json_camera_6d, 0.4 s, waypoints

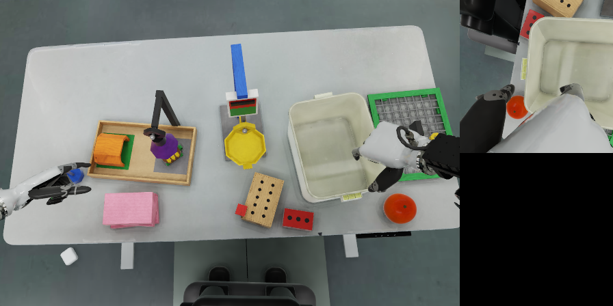R 293 39 743, -4 46 89, -26 -86 44, 60, tips 42 85 228, 50 164 224, 11 109 168, -6 123 161, -22 138 155. L -308 80 779, 93 10 35, -29 -40 87, 91, tips -66 62 229, -74 177 215, -16 105 170, 1 120 164, 17 134 159. Camera 869, -5 -29 -96
{"right": {"position": [0.293, 0.039, 0.743], "rotation": [-0.964, 0.217, -0.155, -0.264, -0.861, 0.436], "gripper": 0.060, "thumb": [0.042, 0.085, 0.228], "index": [0.050, 0.164, 0.224], "middle": [0.011, 0.109, 0.168], "ring": [-0.006, 0.123, 0.161], "little": [-0.022, 0.138, 0.155]}, "left": {"position": [-0.308, 0.080, 0.779], "rotation": [-0.231, 0.910, 0.345, -0.287, -0.403, 0.869], "gripper": 0.091, "thumb": [-0.066, 0.062, 0.229], "index": [-0.074, 0.177, 0.215], "middle": [-0.016, 0.105, 0.170], "ring": [0.001, 0.120, 0.164], "little": [0.017, 0.134, 0.159]}}

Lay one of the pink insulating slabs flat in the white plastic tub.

{"right": {"position": [0.293, 0.039, 0.743], "rotation": [-0.964, 0.216, -0.155, -0.263, -0.861, 0.436], "gripper": 0.060, "thumb": [0.042, 0.084, 0.228], "index": [0.050, 0.164, 0.224], "middle": [0.011, 0.109, 0.168], "ring": [-0.006, 0.123, 0.161], "little": [-0.022, 0.138, 0.155]}, "left": {"position": [-0.314, 0.099, 0.793], "rotation": [-0.533, 0.664, 0.525, -0.261, -0.719, 0.644], "gripper": 0.094, "thumb": [-0.065, 0.062, 0.229], "index": [-0.074, 0.177, 0.215], "middle": [-0.016, 0.105, 0.170], "ring": [0.001, 0.120, 0.164], "little": [0.017, 0.134, 0.159]}}
